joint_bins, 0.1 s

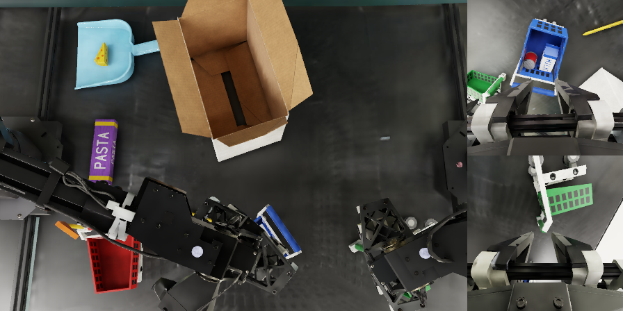R joints 29 2 22 1 79 -166, -155 -210 135, 10 -20 -97, -96 -27 -4, 28. L joints -20 21 -10 10 70 106, -142 -4 163, 9 -19 -98, 64 77 -9, 32. Camera -165 8 802, 24 3 -97, 1 -100 -3

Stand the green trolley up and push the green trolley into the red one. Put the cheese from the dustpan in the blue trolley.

128 143 117 126 137 127 108 129 117 138 126 135 100 119
